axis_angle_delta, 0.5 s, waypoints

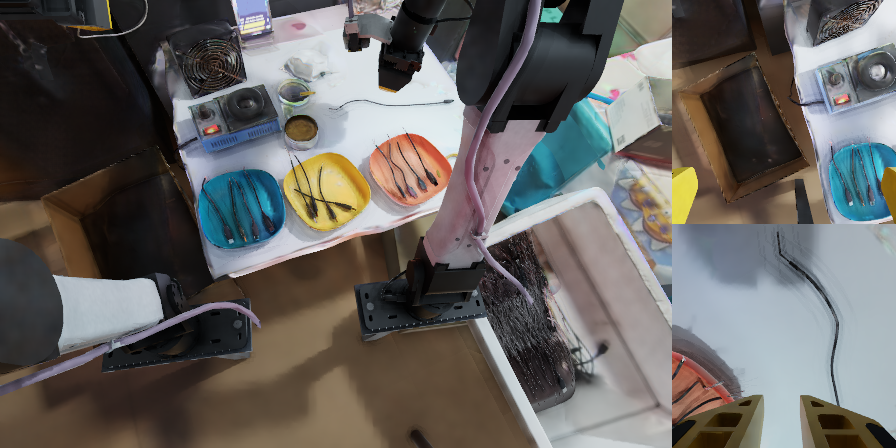R 381 -187 107, 1 17 -98, 96 -27 -3, 18. L 278 236 307, 48 0 -88, 0 -100 -1, 94. Camera -80 4 552, 39 -12 -91, -14 -99 7

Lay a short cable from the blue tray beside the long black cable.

right position: -12.2 17.6 -1.0; rotation: -0.18 0.16 -0.97 37.9; gripper: 1.8
left position: 0.0 0.0 0.0
